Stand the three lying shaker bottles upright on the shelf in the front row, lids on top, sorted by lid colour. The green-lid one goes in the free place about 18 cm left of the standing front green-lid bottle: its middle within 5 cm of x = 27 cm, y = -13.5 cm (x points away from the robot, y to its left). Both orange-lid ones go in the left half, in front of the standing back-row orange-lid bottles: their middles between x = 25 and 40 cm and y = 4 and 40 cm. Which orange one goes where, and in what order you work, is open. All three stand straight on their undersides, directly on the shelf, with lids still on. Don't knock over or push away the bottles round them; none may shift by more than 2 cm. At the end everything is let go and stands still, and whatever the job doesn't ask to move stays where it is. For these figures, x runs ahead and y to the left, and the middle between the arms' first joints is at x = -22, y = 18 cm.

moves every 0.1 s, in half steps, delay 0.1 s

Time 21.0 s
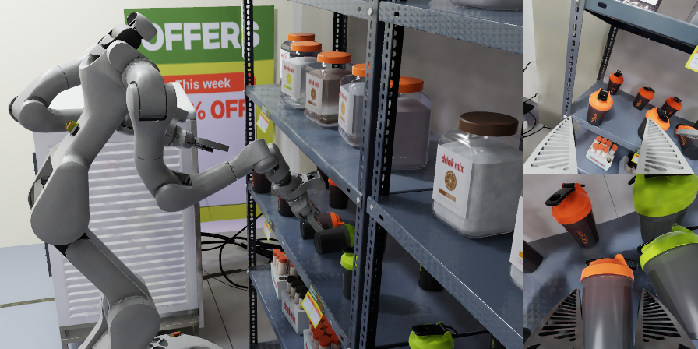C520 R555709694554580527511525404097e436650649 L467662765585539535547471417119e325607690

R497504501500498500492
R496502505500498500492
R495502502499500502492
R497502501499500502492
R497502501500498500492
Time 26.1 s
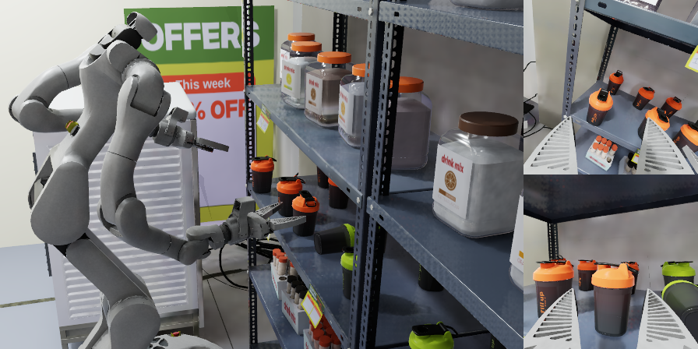C520 R527692694584500554554502416114e404647601 L467662765585539535547471417119e325607690

R480454390483510536500
R517458390482514543495e444426421
R540472404484516545495e476460460
R526482448490508530500
R534494471490508528500
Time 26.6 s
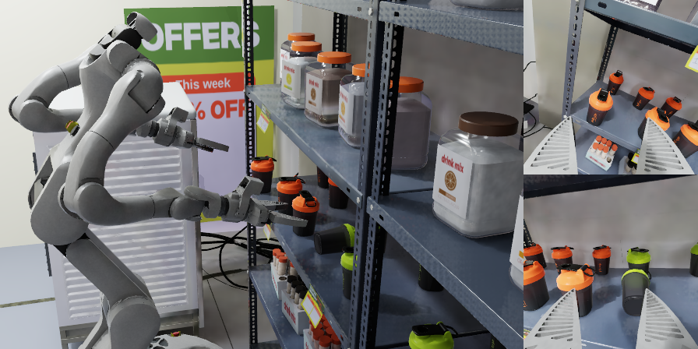C520 R532685671584533542542507410109e394636585 L467662765585539535547471417119e325607690

R534504480491508522500
R552496478490512524500
R544498482493510521500
R555494486492510525495
R566508482489514532495
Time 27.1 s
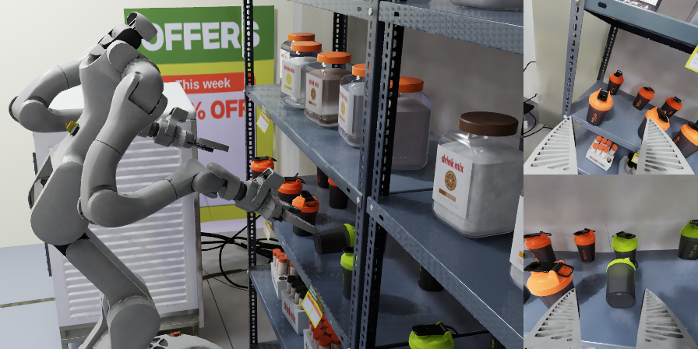C520 R541691664576557531532508406107e406646595 L467662765585539535547471417119e325607690

R563496489492512525500
R548488498496508516500
R526490500500504506500
R512488503e518504508
R503494499
